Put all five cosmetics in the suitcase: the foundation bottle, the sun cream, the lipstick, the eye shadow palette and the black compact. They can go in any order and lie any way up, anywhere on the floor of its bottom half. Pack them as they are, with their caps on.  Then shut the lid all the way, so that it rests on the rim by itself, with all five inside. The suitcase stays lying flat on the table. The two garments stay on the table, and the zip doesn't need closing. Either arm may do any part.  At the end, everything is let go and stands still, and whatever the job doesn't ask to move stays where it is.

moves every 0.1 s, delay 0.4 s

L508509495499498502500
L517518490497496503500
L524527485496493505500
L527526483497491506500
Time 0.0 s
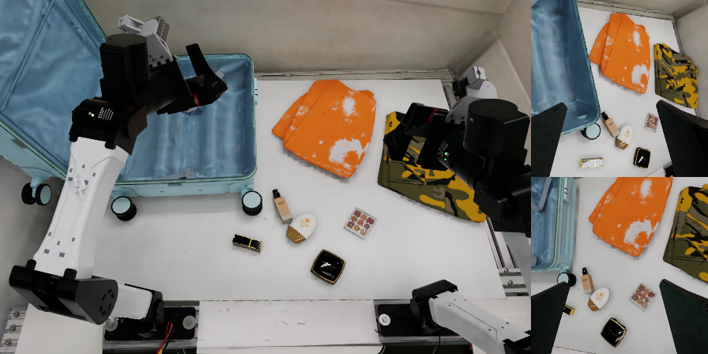C560 R563650358478544587595531508095 L466644386541544580587454481096

L521520486499488506500
L517519488500485507489
L516521489499483508489
L515524489499483508492
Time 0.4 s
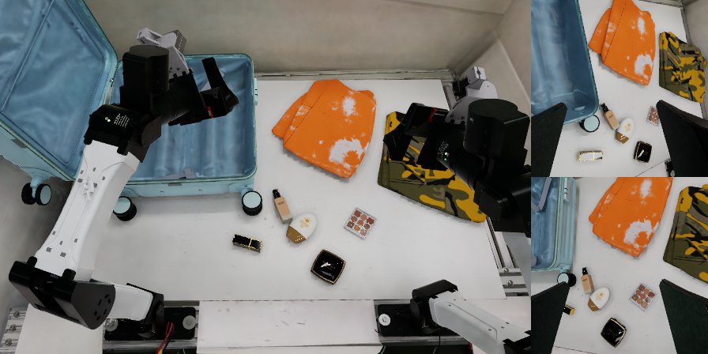C560 R563650358478544587595531508095 L473652382539551577589457484096

L514528490497482509486
L513536491495481511486
L513540490494481512490
L507530493496484510500
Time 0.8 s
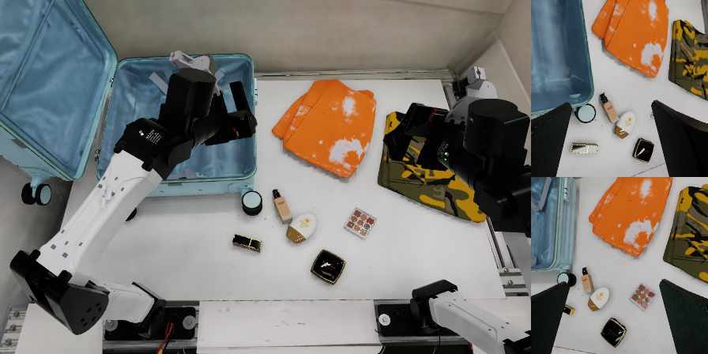C560 R563650358478544587595531508095 L481659377531556577592463490085

L504527492497484510486
L504526492498483510486
L511530489497483511489
L509521491499487509500
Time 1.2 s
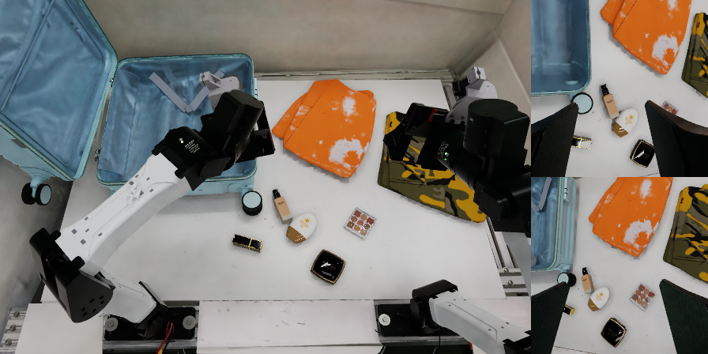C560 R563650358478544587595531508095 L489669372517562577596471502071

L507520493499487508491
L504519493500486508491
L510524492500485509493
L508520493500489508500
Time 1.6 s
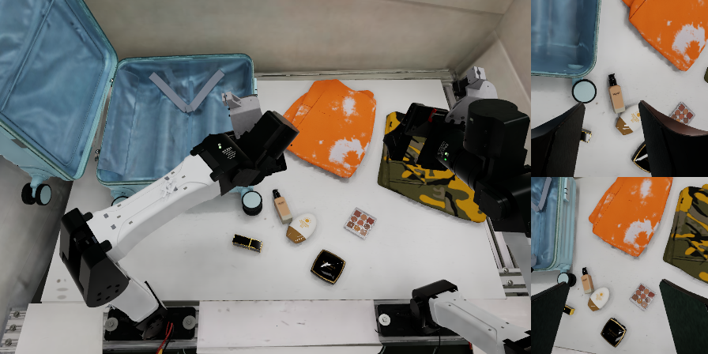C560 R563650358478544587595531508095 L495681367501569573598484514058

L506524493500489509500
L503523494501489508500
L508526494502489509500
L506521495502492508500
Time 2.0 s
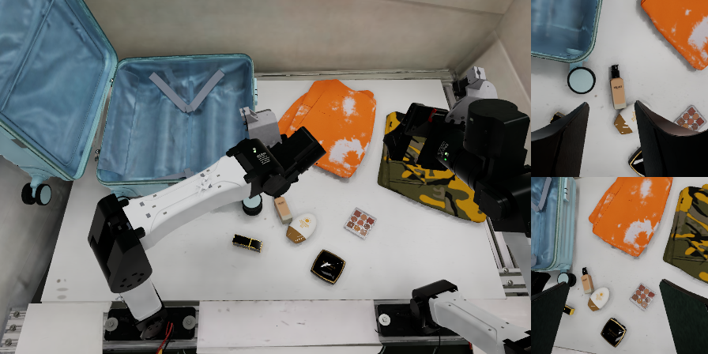C560 R563650358478544587595531508095 L499691364489572569597491524049

L505524495503494506500
L503523498504496504500
L505526499505497503500
L503527498504498504500
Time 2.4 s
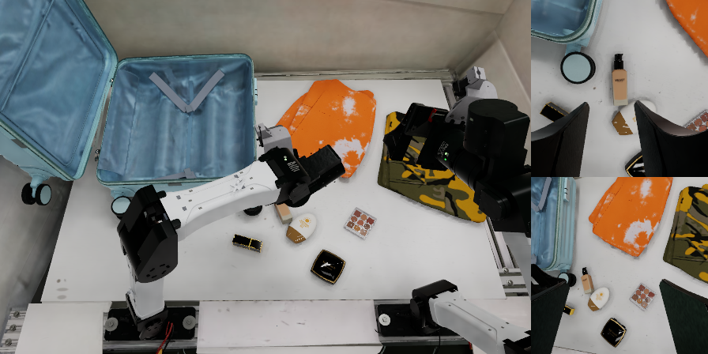C560 R563650358478544587595531508095 L503701362479573565595499532049

L502529501504499504500
L501523504505499503500
L500519506505499502500
L500517506505499503500
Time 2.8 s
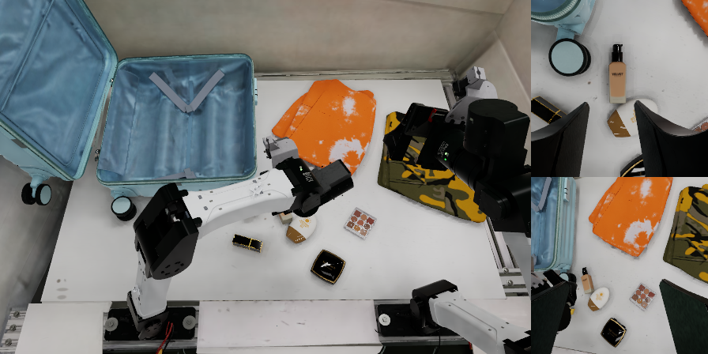C560 R563650358478544587595531508095 L506709360476573563594501535049

L499516505504499503500
L498513505504499504500
L496511505504499504500
L496510504504499504500
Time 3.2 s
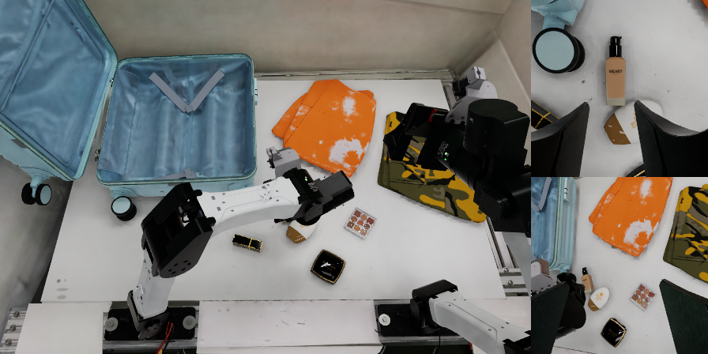C560 R563650358478544587595531508095 L507717360476574563594501535049

L495510504504499504500
L495510504504499504500
L494508504504499505500
L494505504504499505500
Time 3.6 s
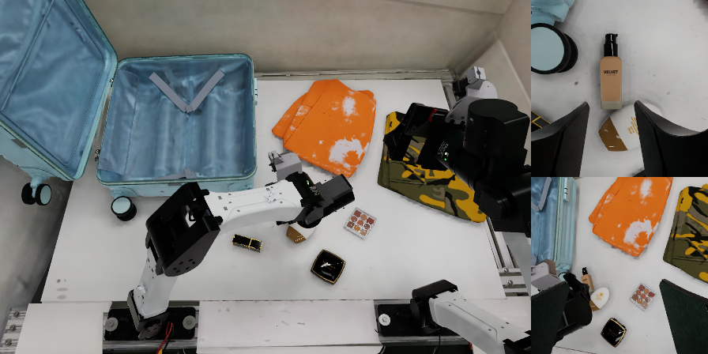C560 R563650358478544587595531508095 L508721360476573564594500535049

L493502504504499505500
L493501503504499505500
L492500503504499505500
L492501503503499505500
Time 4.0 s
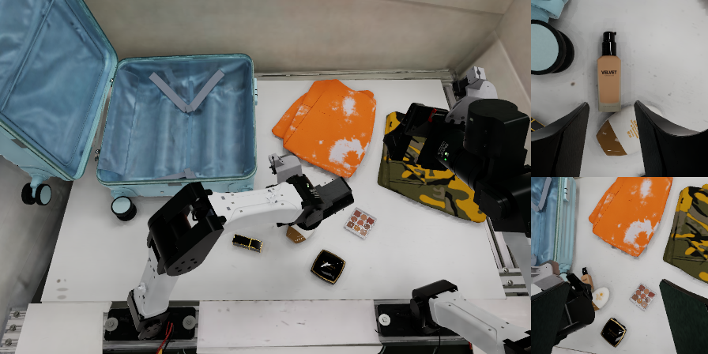C560 R563650358478544587595531508095 L508723360477573564594499535049

L493501502503499505500
L494501501502499504500
L496500500
L498499499
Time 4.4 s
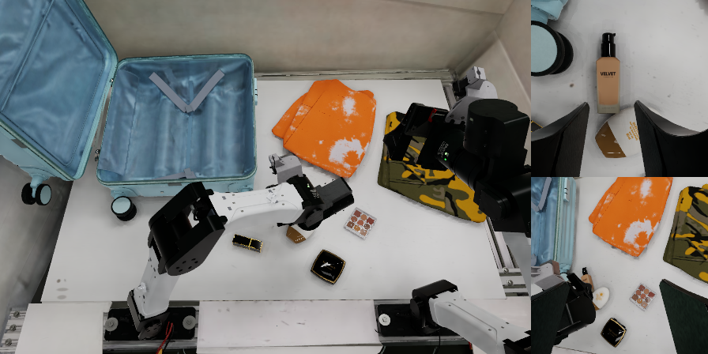C560 R563650358478544587595531508095 L508723361476572565594499535049

L499499498
L500499498
hold
hold
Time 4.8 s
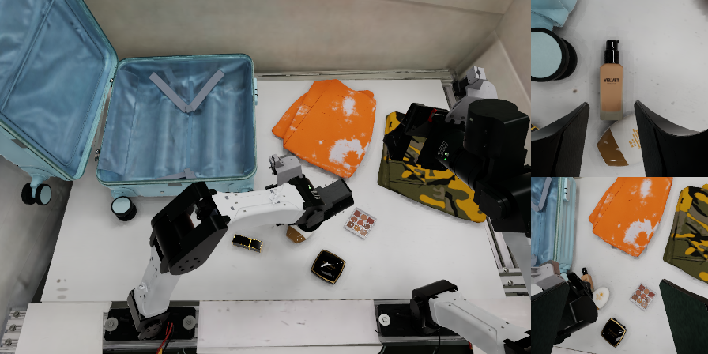C560 R563650358478544587595531508095 L507724362473570566593501536049

hold
hold
hold
L503503498499502499500
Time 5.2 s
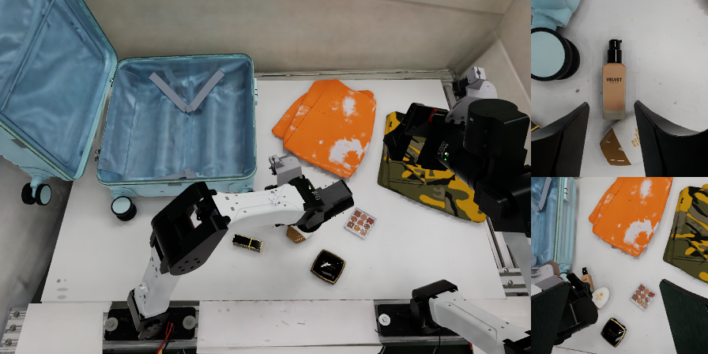C560 R563650358478544587595531508095 L507724362473570566593502536049

L505507495499504499500
L503516501499504499500
L500524507499504499500
L500525513500503499500
L500525516
L500520516
L500515514
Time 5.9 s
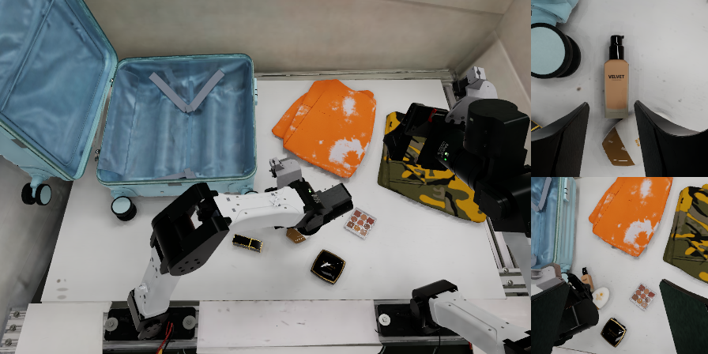C560 R563650358478544587595531508095 L506726361473570566594503535049

L501508510
L501505507
L500505505
L498505504
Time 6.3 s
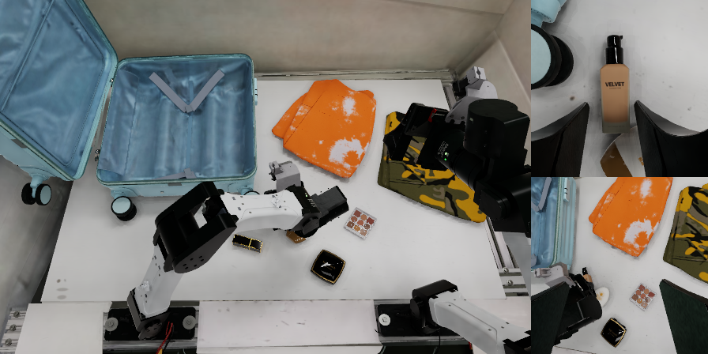C560 R563650358478544587595531508095 L506732362474569567594504533049

L498505504
L498505504
L498504504498500499460
L499504502498500499460
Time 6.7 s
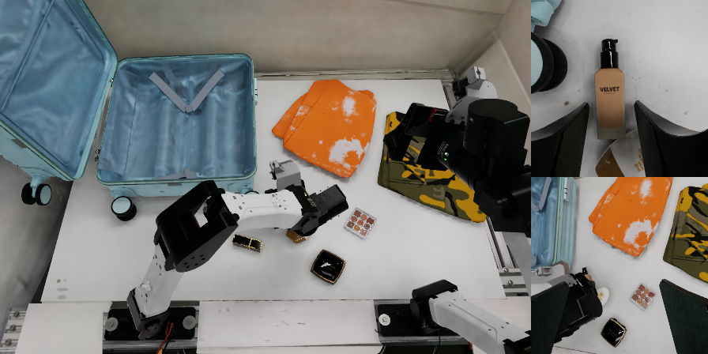C560 R563650358478544587595531508095 L507733364475569568594502533049

L500503500498500499463
L501503497498501500473
L501503497498501500473
L501503497498500499473
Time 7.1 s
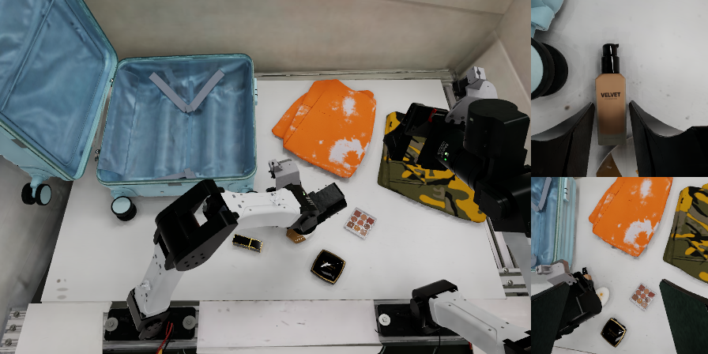C560 R563650358478544587595531508095 L506733365475569568594502533033

L502490493
L503478490
L505456483
L508435478
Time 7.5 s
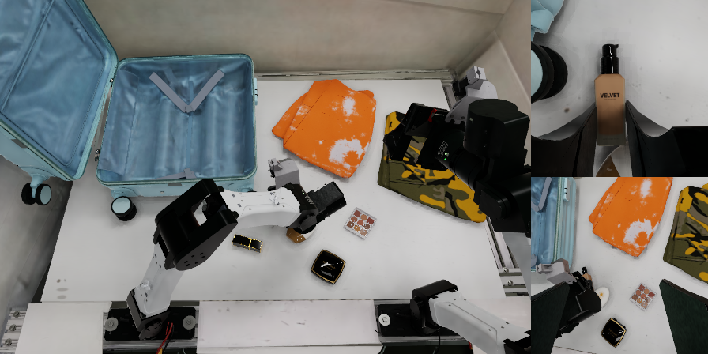C560 R563650358478544587595531508095 L506733366475569568594502533028

L509436483
L509444490505500496490
L503460496505499496490
L499473499505498498490
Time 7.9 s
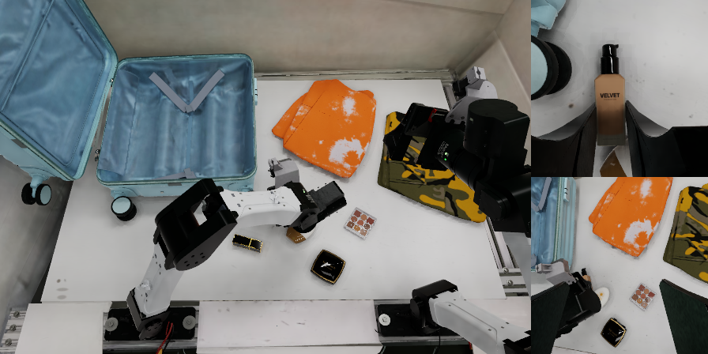C560 R563650358478544587595531508095 L505733365474571566594504533028

L501476501505499497490
L504476502506499496490
L505476503506499496490
L506478503506499496490
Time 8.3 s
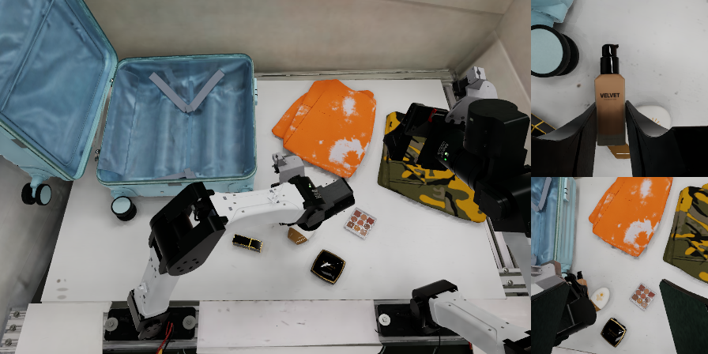C560 R563650358478544587595531508095 L507723360474573564595506531028

L504484504505500498490
L500493503503500500490
L497501503
L497503502
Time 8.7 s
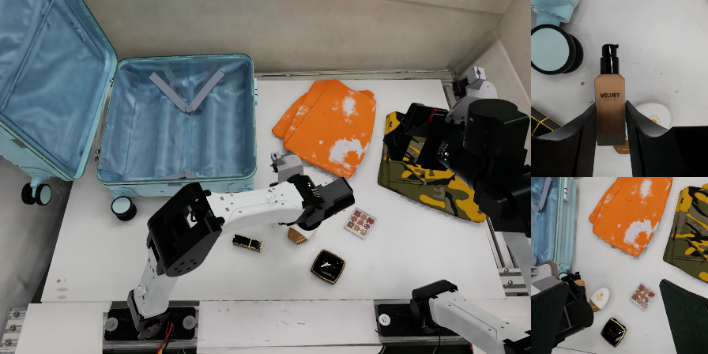C560 R563650358478544587595531508095 L507720359475573564595504532028

L498503502
L498504501
L498504501
L498504500
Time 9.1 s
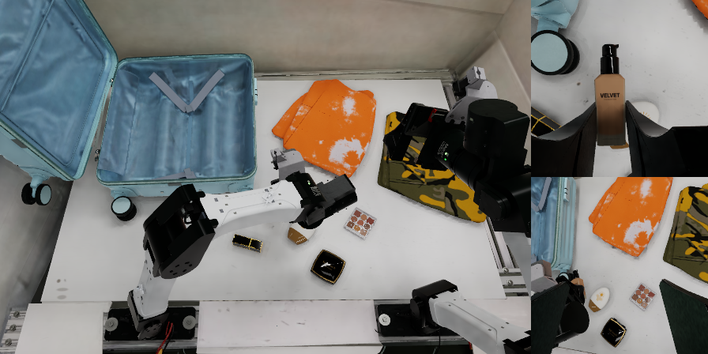C560 R563650358478544587595531508095 L508716360477571567595500533028

L498504500
L498504499
L498504499
L498504499
L498504499
L499504499
L499504499
L499504499
L499504499
L499503499
L500503500
L500502500
L500502500
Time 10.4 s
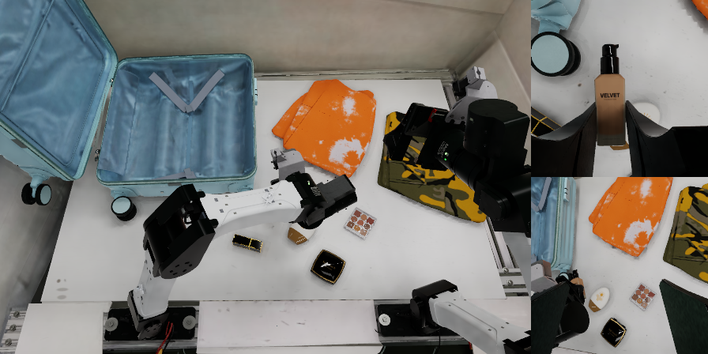C560 R563650358478544587595531508095 L508716360476570567595501533028

hold
hold
hold
hold
L499487502501502500490
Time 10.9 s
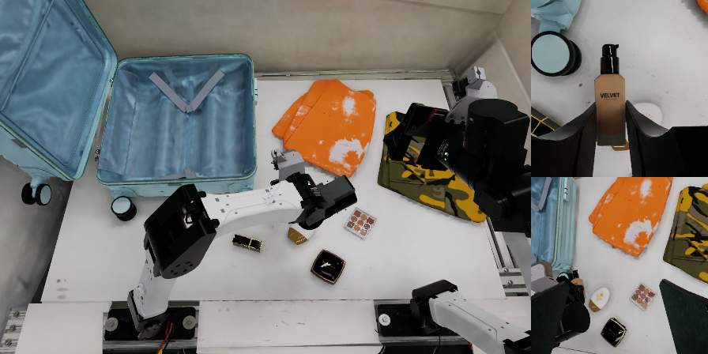C560 R563650358478544587595531508095 L508717360476571567595502532028

L498474504502503499490
L492456514503506498490
L488437525505508496490
L482425539507509494490
L487436533506507493490
L490440536506509493490
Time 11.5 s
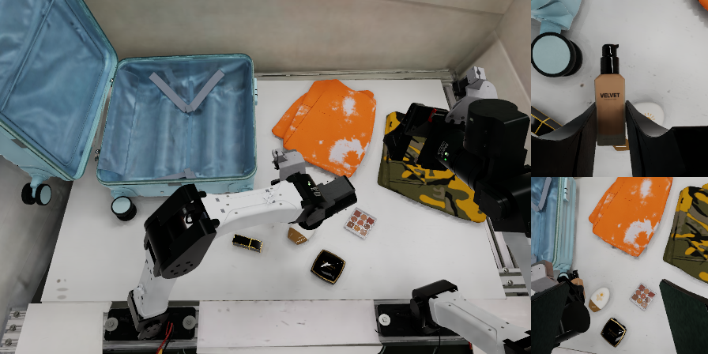C560 R563650358478544587595531508095 L507717360476570567595504530028

L491448540505512494490
L488448548505514494490
L486448553506513492490
L489447551507514491490
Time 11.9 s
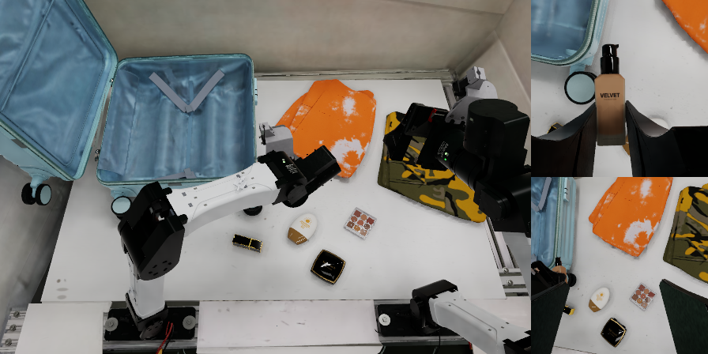C560 R563650358478544587595531508095 L500704368478568570596505526028

L497450546508515491490
L500455544508515491490
L499457546508515491490
L497459548509514490490
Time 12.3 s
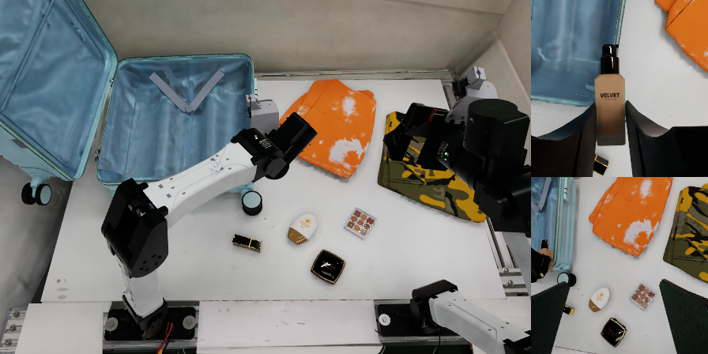C560 R563650358478544587595531508095 L490695381481568571598508519028

L497463551509514491490
L498469553508514491490
L501474553508515492490
L501481554508515492490
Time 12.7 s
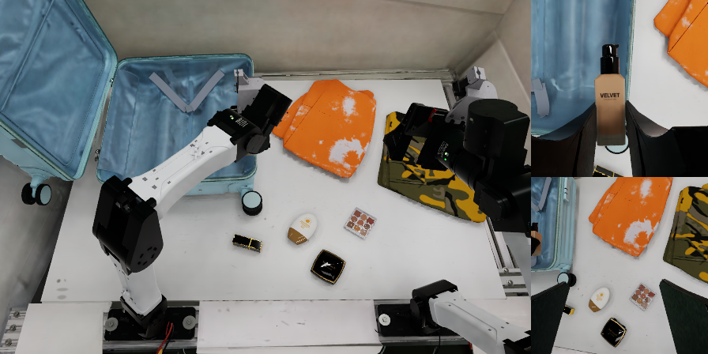C560 R563650358478544587595531508095 L485691391486568572599508511028

L501484553508515492490
L502483554509515492490
L503484555510515492490
L503486555511515492490
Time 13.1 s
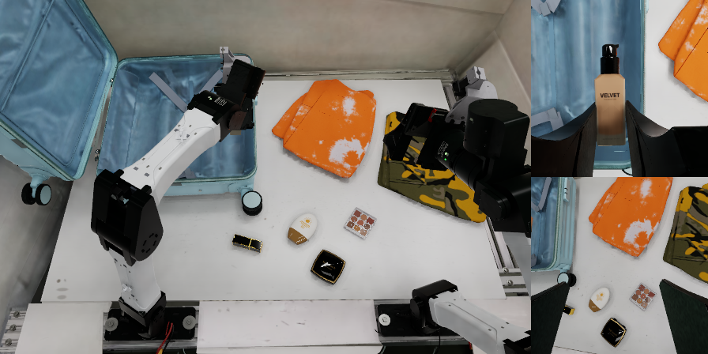C560 R563650358478544587595531508095 L478687403492567574600507505028

L504488554511515491490
L505492553511514491490
L506495552512514491490
L508496550513514491490
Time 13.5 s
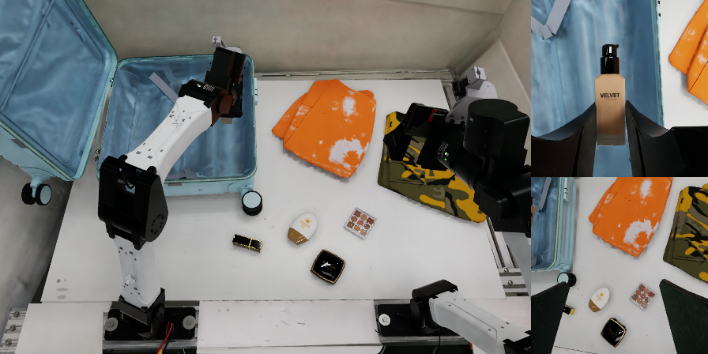C560 R563650358478544587595531508095 L471692417498569572600507496028

L510499548513514492490
L511499548514514492490
L512499547514513491490
L513501545514512491490
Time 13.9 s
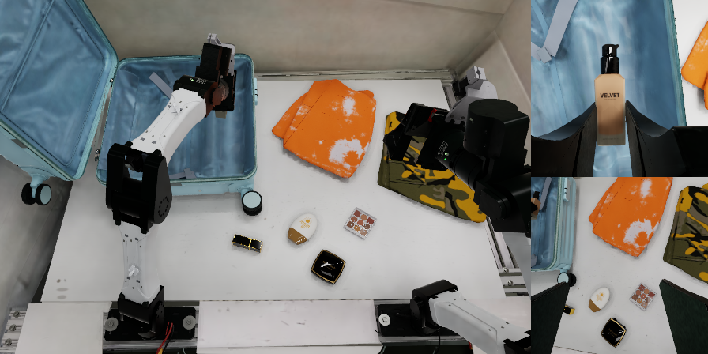C560 R563650358478544587595531508095 L467701428504571571599506488028

L513501543515512491490
L514500541515511491490
L515489535515510491490
L515486532515509492490
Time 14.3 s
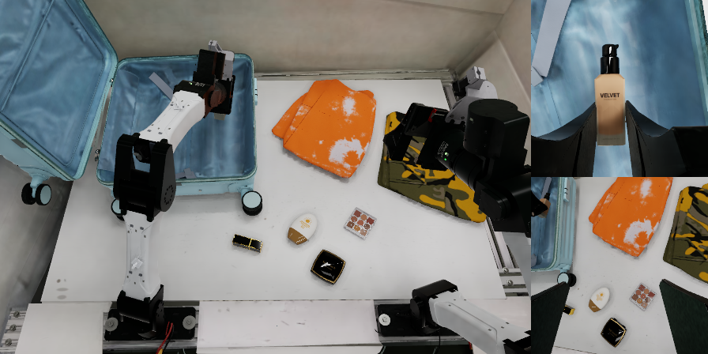C560 R563650358478544587595531508095 L465713436509571569598506481028

L515483530514509492490
L515483529514508492490
L514485527513508492490
L513483526513507492490
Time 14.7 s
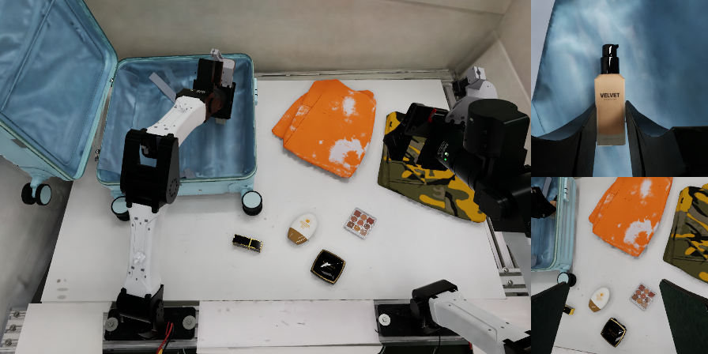C560 R563650358478544587595531508095 L465724441514571569597504476028

L512480524513506492490
L511483522511506493490
L510486521510506493490
L509489519509506493490
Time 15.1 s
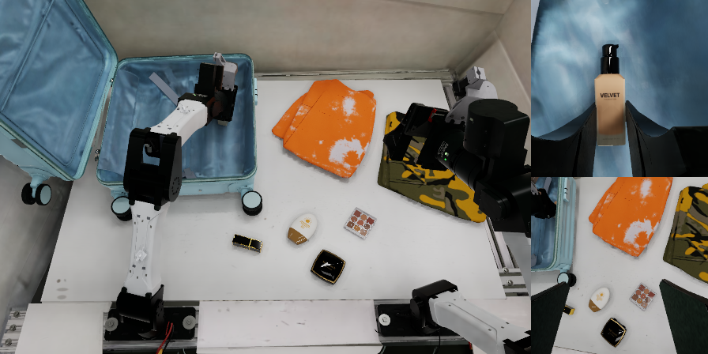C560 R563650358478544587595531508095 L466728443517569570596504473028

L509491519508506493490
L508491517507505494490
L507491515506505494490
L507492512506504495490
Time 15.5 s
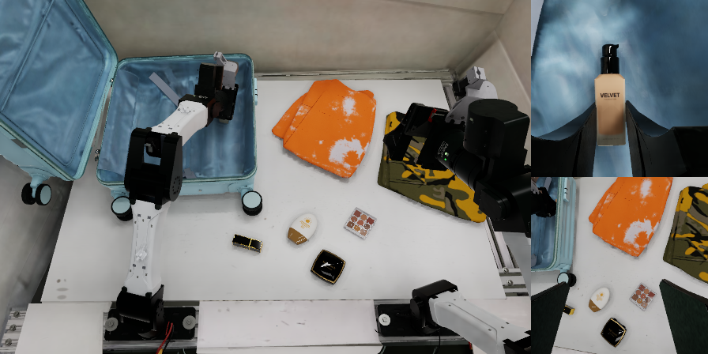C560 R563650358478544587595531508095 L467728446519567572596504471028

L507492511505504495490
L507492511505504495517
L507492511505504495517
L507492510505504495516
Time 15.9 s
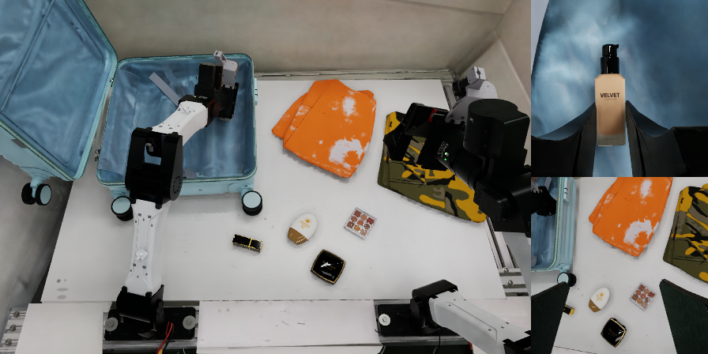C560 R563650358478544587595531508095 L467728447520565574596504471028

L506489509505503496500
L505484507505502497500
L504485506504501498500
L503489503
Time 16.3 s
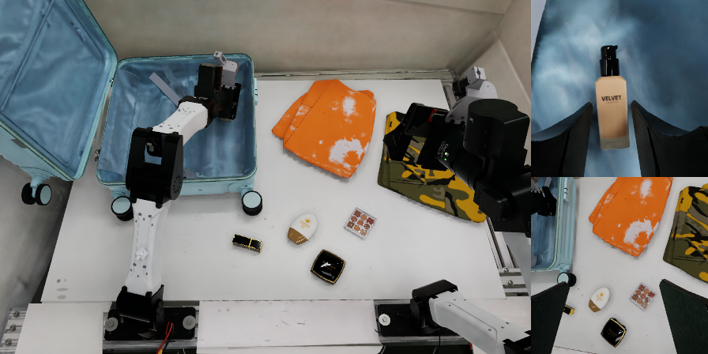C560 R563650358478544587595531508095 L468729448522564574595503470043

L501493501
L501496499
L500496499
L500497499
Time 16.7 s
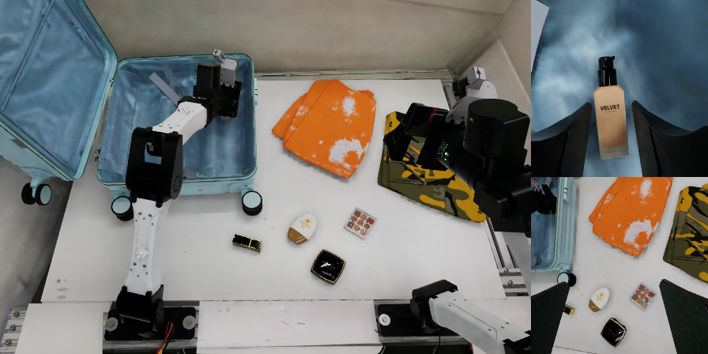C560 R563650358478544587595531508095 L469727450525561575595501468044

L500497499
L500497499
L500497499
L500497499
L500497499
L500497499
L500497499
L500497499
L500497499
L500497499
L499497499
L499497499
L500498500
L500499499
L500502499
L499503499
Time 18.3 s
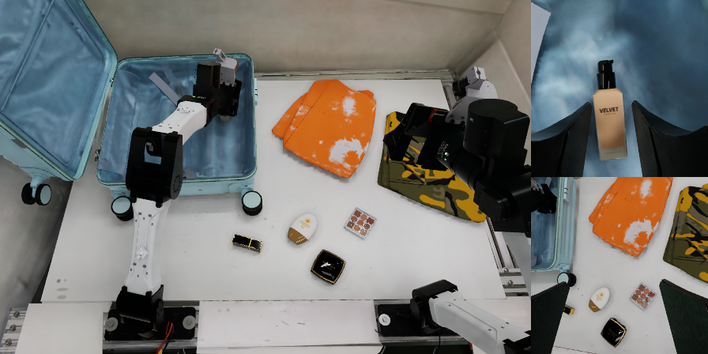C560 R563650358478544587595531508095 L469727450525560575595501467044

L500503499
L500503499
L500503499
L499503499
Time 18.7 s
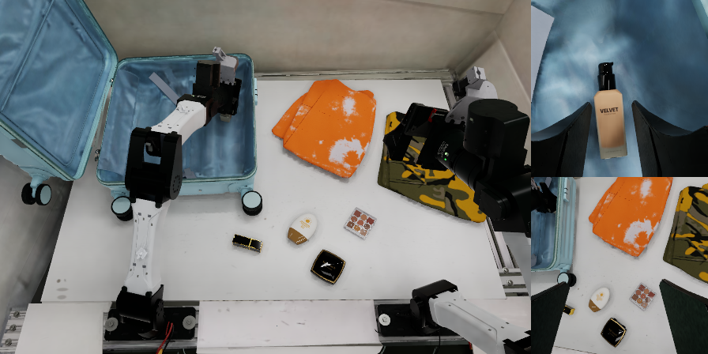C560 R563650358478544587595531508095 L469725450526560576595501467044

L499503499
L499490495498502500500
L498477490496504501500
L497459477495506501500
L497440469495507501500
L500432459497508501500
L501437449496508501500
L504459446495507501508
L508483446492506502508
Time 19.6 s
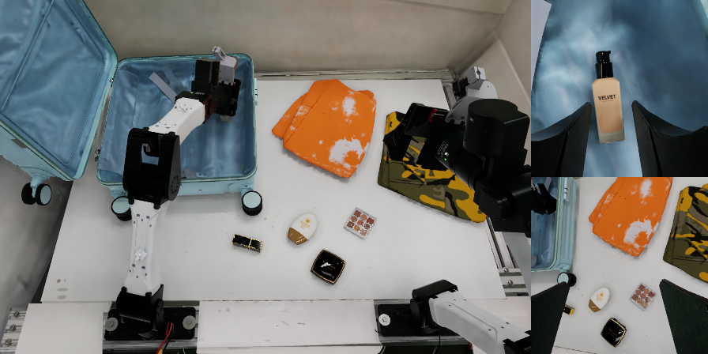C560 R563650358478544587595531508095 L468722446526564572594501466044

L511499450491506502506
L513511464491506502500
L514509464492506502509
L514502463493505502509
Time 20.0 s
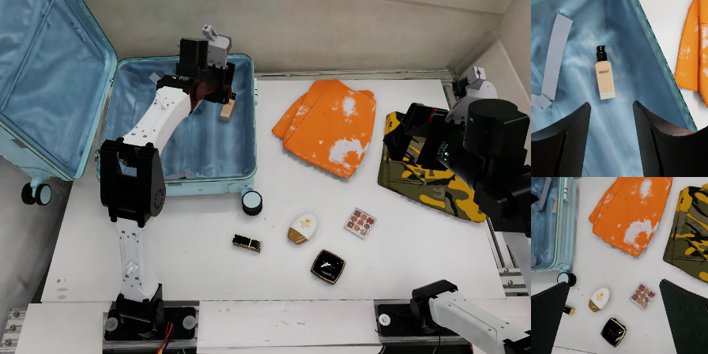C560 R563650358478544587595531508095 L467696434528562573593501463048

L516498456493506502507
L514496465495505502500
L515496466496505502509
L514501464495504503509
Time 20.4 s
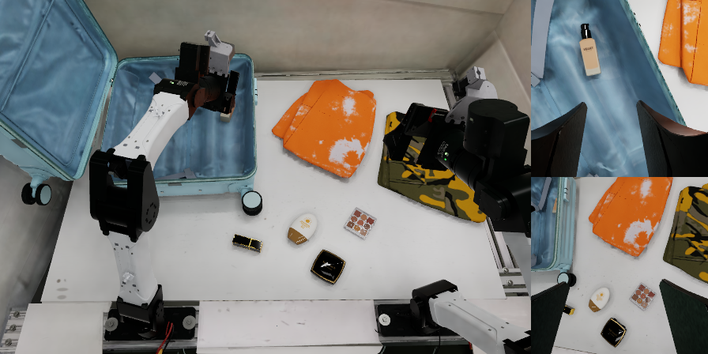C560 R563650358478544587595531508095 L469694423530566569592500460057

L516506457492504504506
L514508465493503503500
L515505466494503503509
L514506465494502503509
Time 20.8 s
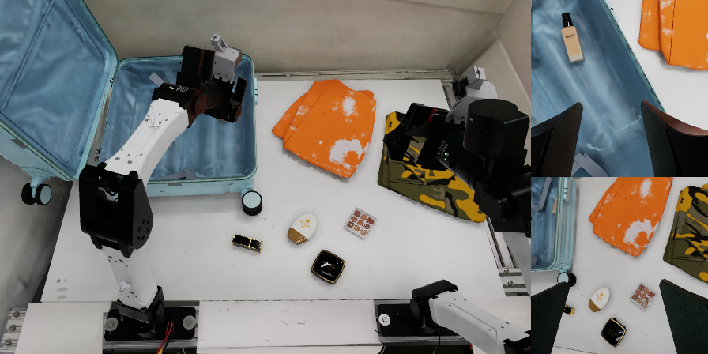C560 R563650358478544587595531508095 L474688412533567567589501455065

L517508458492502504507
L515509466493502503500
L515509466493502503509
L514512466493501504509
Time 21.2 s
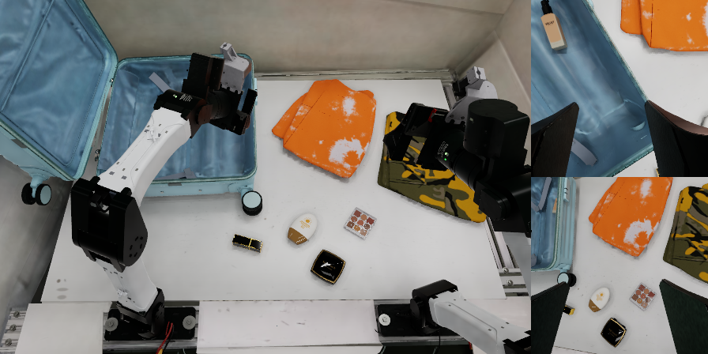C560 R563650358478544587595531509095 L478686402535569563587501451074

L518514460492502505507
L516514467493502504500
L516514467494501504505
L514516467494500504505
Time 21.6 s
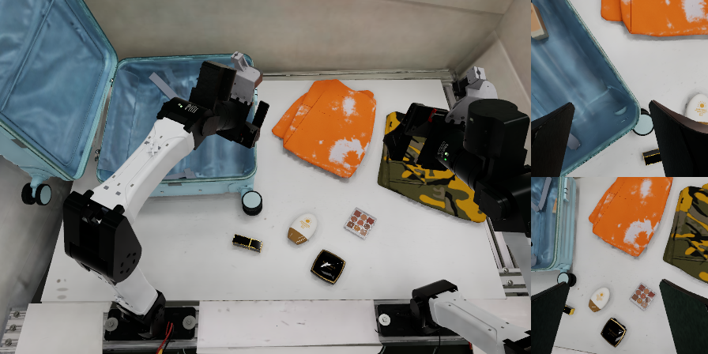C560 R563650358478544587595531509095 L484683391536571560585501448083

L518518461493500505500
L516516468494501504500
L515518470494500504500
L514522470494500505500
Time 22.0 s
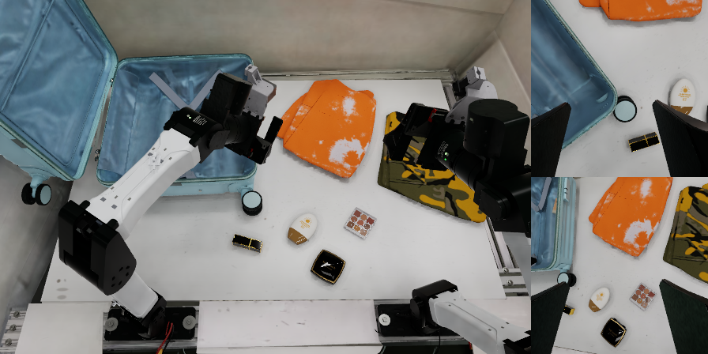C560 R563650358478544587595531509095 L489683381537573557583501444089

L518525464494500505500
L516523470495501505500
L515526473495500504500
L514529476496499504500
